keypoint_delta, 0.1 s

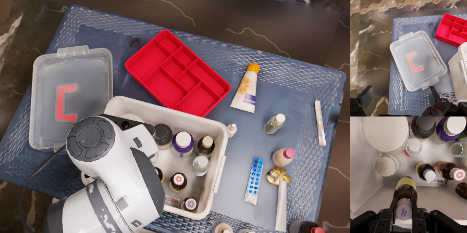R -119 786 97, 0 100 -3, 97 0 -23, 25. L -450 603 203, 16 86 48, 94 1 -34, 88. Camera 999, 0 95 30, 100 0 0

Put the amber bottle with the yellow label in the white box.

R497544501525499500477500512
